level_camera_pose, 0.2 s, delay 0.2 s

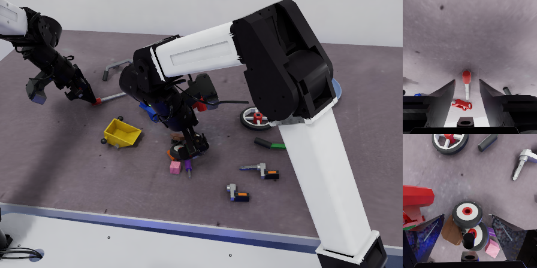R -22 507 560, 31 89 32, 32 22 -92, 80. L -297 517 743, 41 88 25, -51 0 86, 42. Camera 550, -1 66 75, 100 1 0
R494627390531589532532522408080 L426629436541588525449500586042

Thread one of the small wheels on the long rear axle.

R495630391531589532533522408080 L427633436540589524448500586040
